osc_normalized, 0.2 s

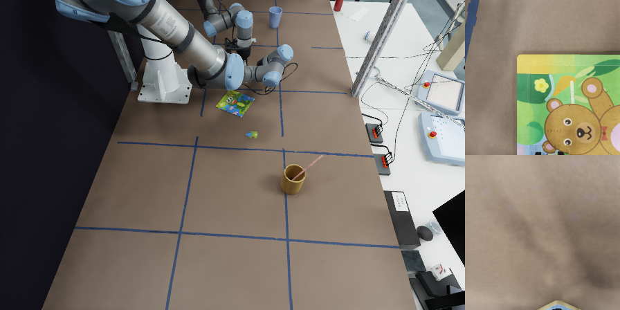R 432 92 19, -53 40 -75, -60 -80 0, 0. L 395 110 22, 0 0 -100, -22 98 0, 19. Camera 408 -1134 1004, -3 57 -82, 100 5 0

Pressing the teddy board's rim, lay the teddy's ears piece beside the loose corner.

[0.000, 0.000, 0.000, 0.000, 0.000, 0.000, 0.99, -0.002, 0.000, -0.013, 0.000, 0.000, 0.000, 0.58]
